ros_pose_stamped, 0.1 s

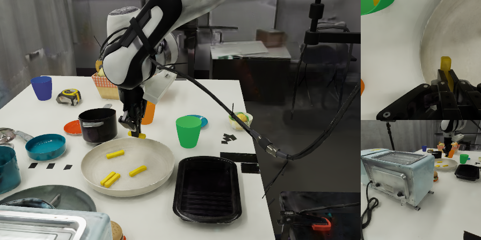R 575 -403 80, 0 -13 -99, 31 94 -13, 9. Camera 413 460 566, 4 -89 -46, -100 -4 0
pose: {position: {x: 0.5745, y: -0.4035, z: 0.0804}, orientation: {x: 0.155, y: 0.986, z: -0.066, w: 0.009}}
gripper: {position: 0.0087}

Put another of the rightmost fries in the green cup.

pose: {position: {x: 0.5141, y: -0.4286, z: 0.1445}, orientation: {x: 0.154, y: 0.987, z: -0.034, w: -0.005}}
gripper: {position: 0.0001}
